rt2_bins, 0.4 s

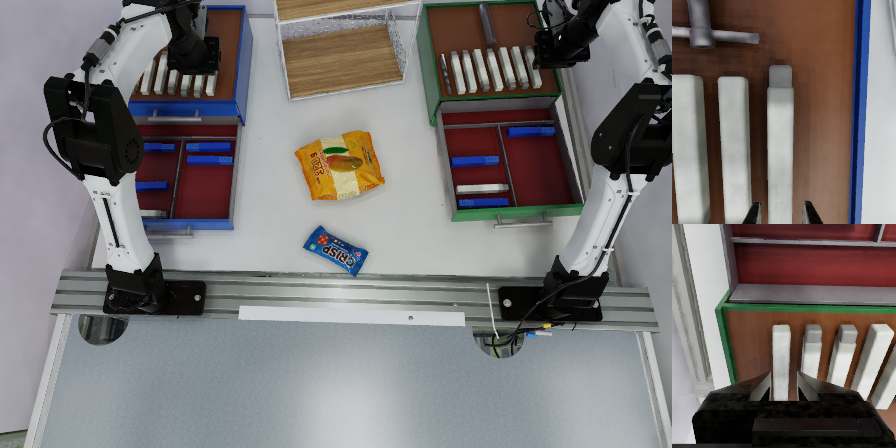R 502 -409 150, 30 4 -95, -10 100 1, 23. L 477 322 149, 31 -1 -95, -2 -100 1, 22. Camera -162 28 898, 35 1 -94, 1 -100 0

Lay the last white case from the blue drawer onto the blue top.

0 107 137 136 125 127 173 195 106 137 136 130 128 173 196
